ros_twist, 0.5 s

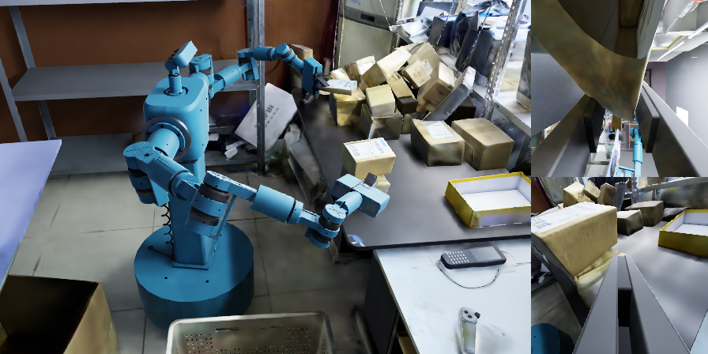R 701 -386 179, 43 86 -28, 86 -49 -17, 0. L 557 338 171, 54 -83 -10, 2 -10 99, 24. Camera 501 -1558 992, -9 82 -56, 99 11 0

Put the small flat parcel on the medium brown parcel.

right_twist: {linear: {x: 0.000, y: 0.000, z: 0.000}, angular: {x: 0.00, y: 0.00, z: 0.00}}
right_gripper: {position: 0.000}
left_twist: {linear: {x: 0.009, y: -0.211, z: 0.116}, angular: {x: 0.02, y: 0.03, z: -0.28}}
left_gripper: {position: 0.000}
